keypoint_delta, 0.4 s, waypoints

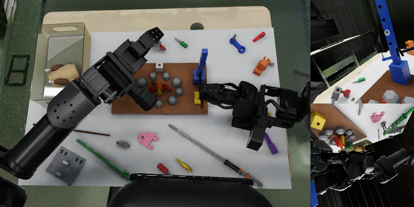R 94 706 241, -96 7 28, 1 -96 29, 11. L -38 666 391, 63 26 73, -43 90 4, 105. Camera 821, -6 96 29, 100 6 0

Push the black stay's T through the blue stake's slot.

R501500509499490504499512498 L500500500500500500500500500
